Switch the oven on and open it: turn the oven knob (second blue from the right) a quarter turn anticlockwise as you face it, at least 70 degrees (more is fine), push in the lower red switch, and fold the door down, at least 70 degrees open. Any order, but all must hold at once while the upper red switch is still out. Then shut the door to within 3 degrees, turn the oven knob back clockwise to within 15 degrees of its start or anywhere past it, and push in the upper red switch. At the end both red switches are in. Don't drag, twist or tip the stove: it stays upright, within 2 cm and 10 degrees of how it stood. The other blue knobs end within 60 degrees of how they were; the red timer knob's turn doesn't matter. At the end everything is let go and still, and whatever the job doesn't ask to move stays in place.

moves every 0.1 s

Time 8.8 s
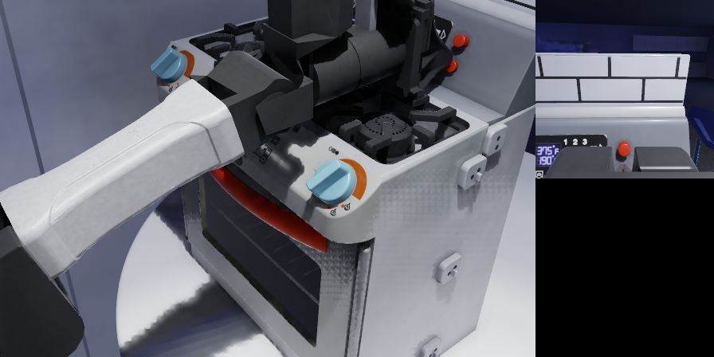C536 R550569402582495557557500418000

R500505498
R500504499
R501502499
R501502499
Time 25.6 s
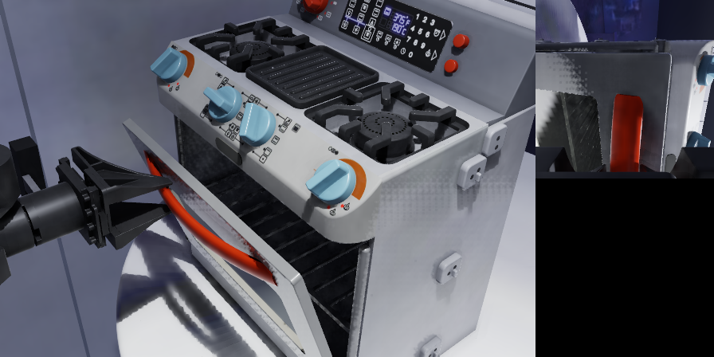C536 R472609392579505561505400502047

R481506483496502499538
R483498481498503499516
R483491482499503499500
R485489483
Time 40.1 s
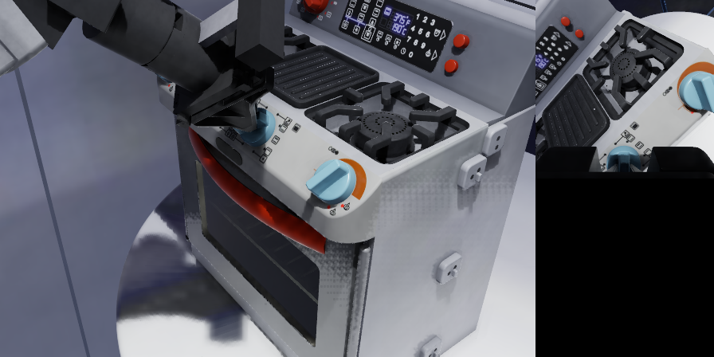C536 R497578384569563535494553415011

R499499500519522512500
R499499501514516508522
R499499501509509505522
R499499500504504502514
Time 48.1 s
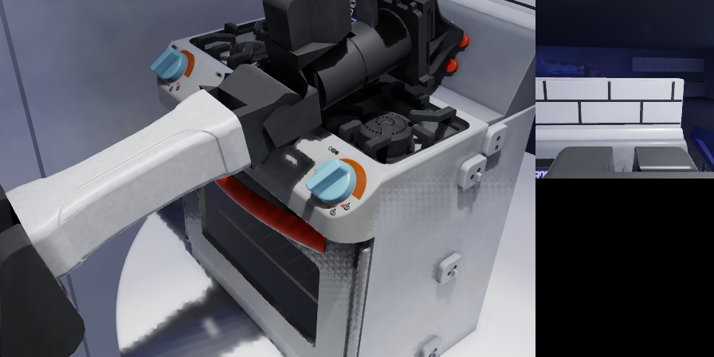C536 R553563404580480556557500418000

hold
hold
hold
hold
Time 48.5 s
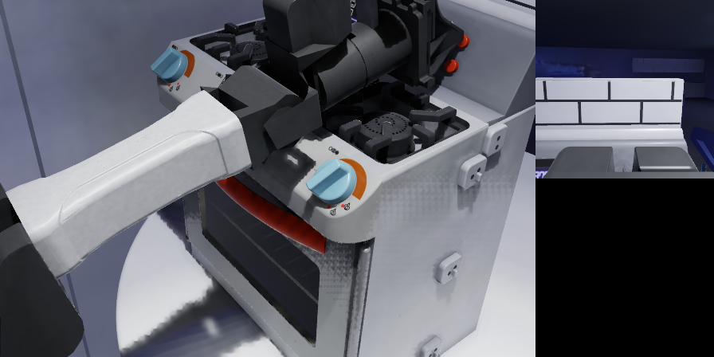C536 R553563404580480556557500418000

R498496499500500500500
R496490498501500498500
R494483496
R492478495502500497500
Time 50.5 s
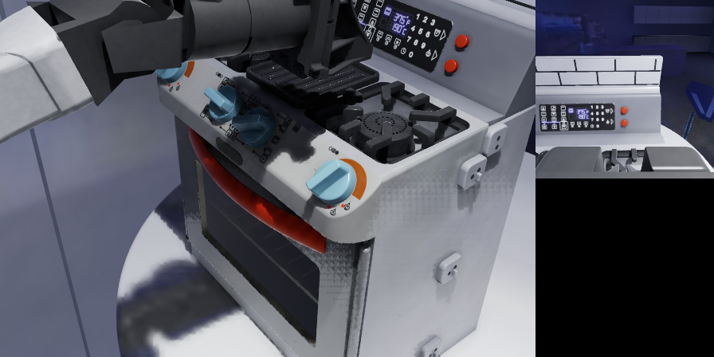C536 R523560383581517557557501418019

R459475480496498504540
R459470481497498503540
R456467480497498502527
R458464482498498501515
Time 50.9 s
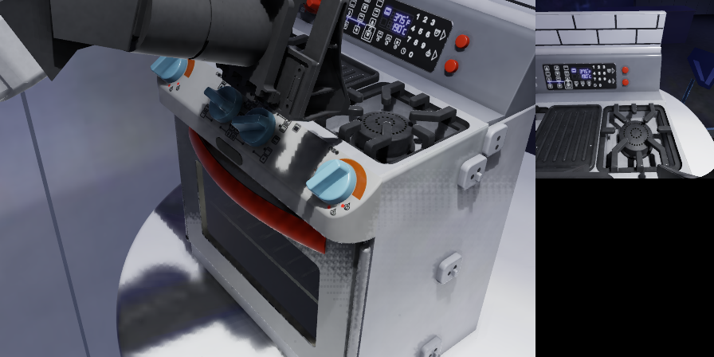C536 R512566376575538553557501418075

R458465482498498500500
R460470484498498500500
R461475486498498501500
R472472493500498497500
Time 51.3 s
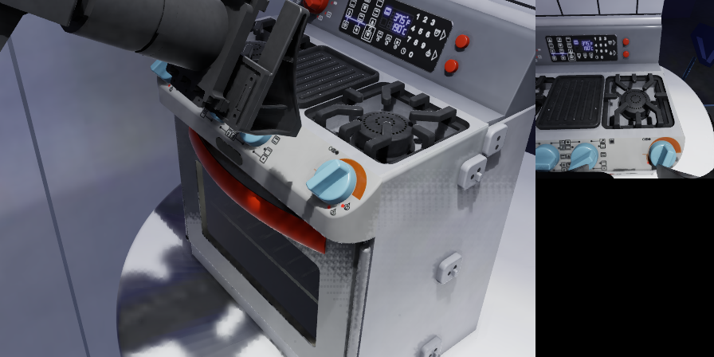C536 R501567369570551550557501418075

R476472496501498496500
R477475496501498496500
R477477495500498497500
R478476496501498496500
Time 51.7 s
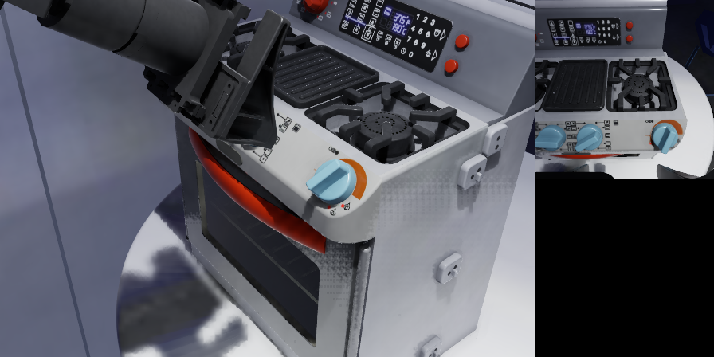C536 R497569367567557549558501419075

R481474497502499495500
R483475498502499495500
R484475498502499495500
R485474498502499494500
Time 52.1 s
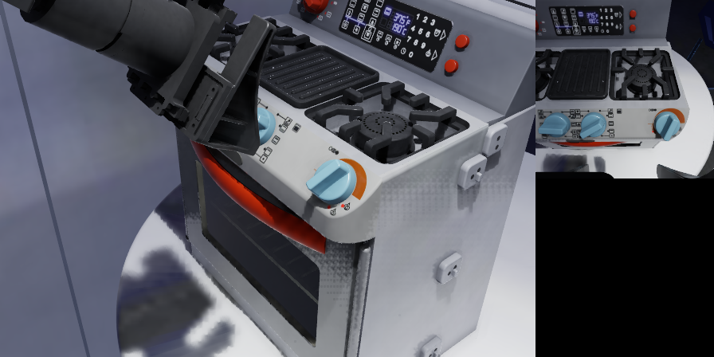C536 R493570366564561548559502419075

R486476498502499494500
R488476498502499494500
R490475499503500493500
R491473500504500492500
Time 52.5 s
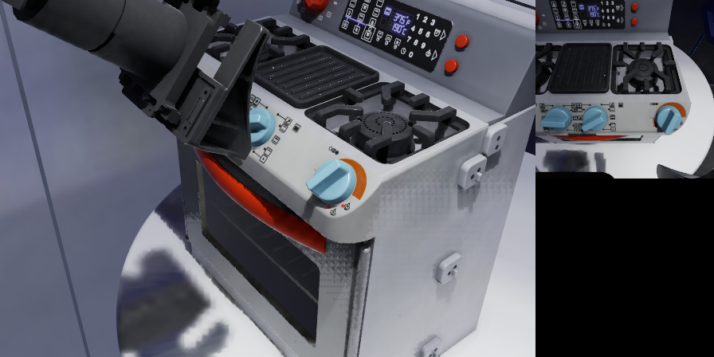C536 R491570365562563547559502419075

R492474500504500492500
R493474500504500492500
R493475500503500492500
R495478500503500493500
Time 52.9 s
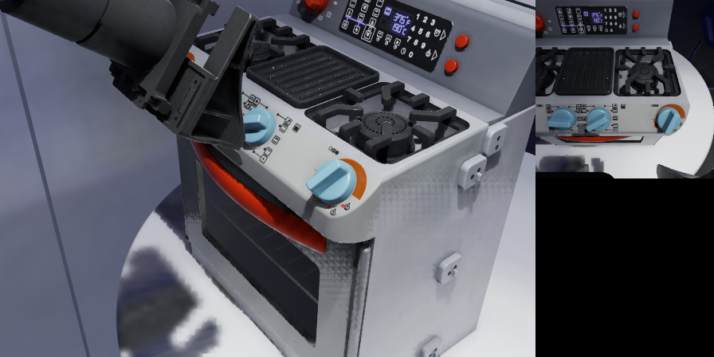C536 R490567366564560548559501420075

R497483499502500495500
R499491499501500497500
R500498500
R501503501
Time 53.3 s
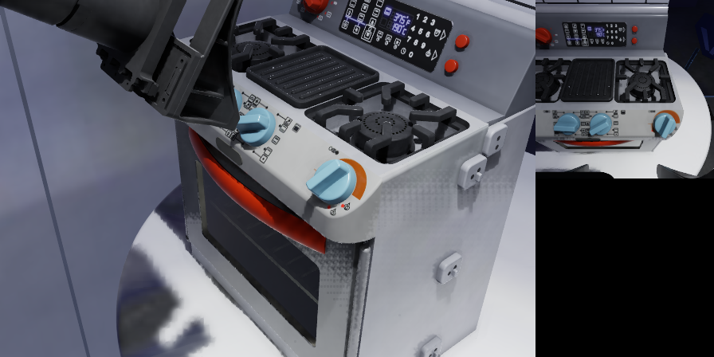C536 R489563365567556549559500419075

R501504501
R501503501
R501503501
R501503501
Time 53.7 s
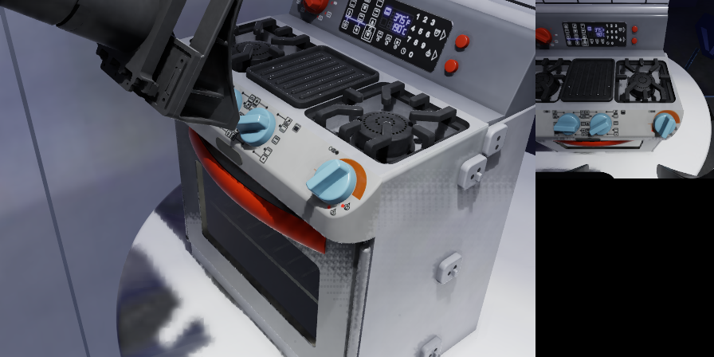C536 R489563365567556549559500419075

R501503501
R501503501
R501503501
R501503501
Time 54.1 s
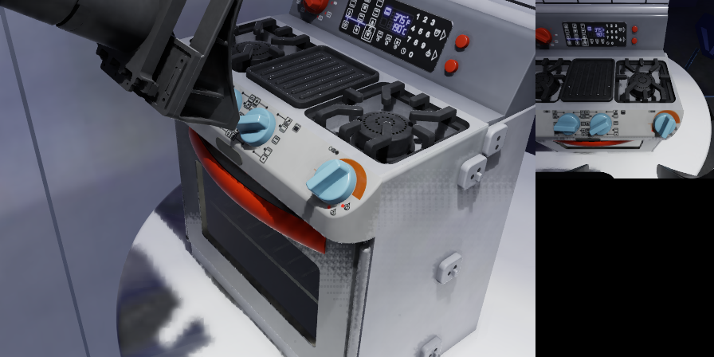C536 R489563365567556549559500419075

R501503501
R501503501
R501503501
R501503501
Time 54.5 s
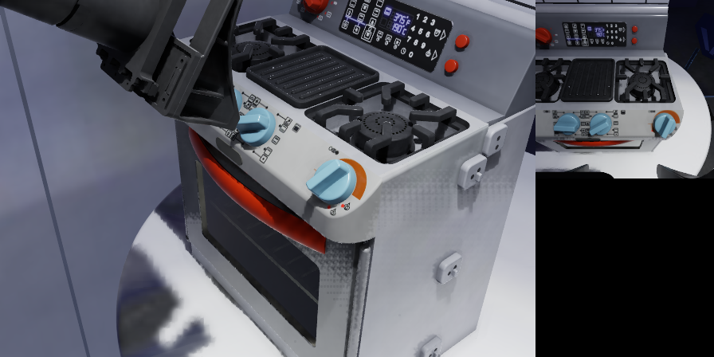C536 R489563365567556549559500419075

R501503501
R501503501
R501503501
R501503501
R501502501
R501502500
done
